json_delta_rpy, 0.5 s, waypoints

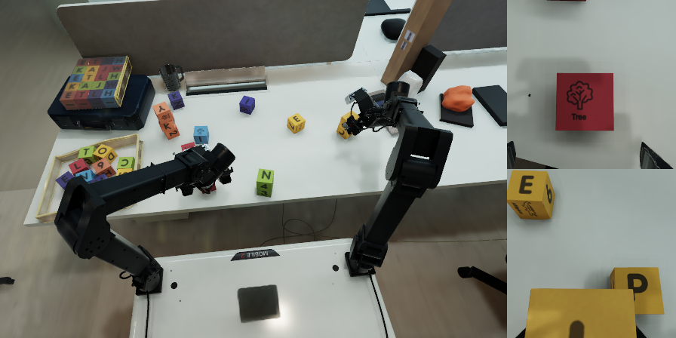R 444 -364 124, 57 37 -73, 53 -85 -2, 43. L 269 136 95, 47 14 -87, 26 -96 -2, 77. Camera -193 4 843, 55 -3 -83, -8 -100 -2

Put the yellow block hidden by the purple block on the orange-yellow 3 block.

{"right": {"position": {"x": 55.8, "y": -27.2, "z": -35.4}, "rotation": {"roll": 0.0, "pitch": 0.1, "yaw": -0.1}, "grip": 0.00}, "left": {"position": {"x": 33.6, "y": 5.8, "z": -60.1}, "rotation": {"roll": 0.2, "pitch": 0.2, "yaw": 0.0}, "grip": 0.89}}
